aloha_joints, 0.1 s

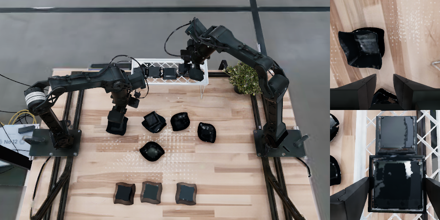R joints -45 113 109 -63 -20 -41, 282 -83 189, 1 44 -90, 100 1 1, 60. L joints 26 97 74 -69 1 38, 123 192 115, -4 3 -100, 98 -21 -5, 26. Camera -303 10 1049, 41 0 -91, 0 -100 0
[0.454, 1.695, 1.287, -1.204, 0.011, 0.670, 0.32, -0.778, 1.980, 1.902, -1.102, -0.350, -0.722, 0.76]

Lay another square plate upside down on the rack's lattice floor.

[0.503, 1.804, 1.363, -1.346, 0.036, 0.567, 0.33, -0.781, 1.996, 1.854, -1.056, -0.344, -0.723, 0.60]
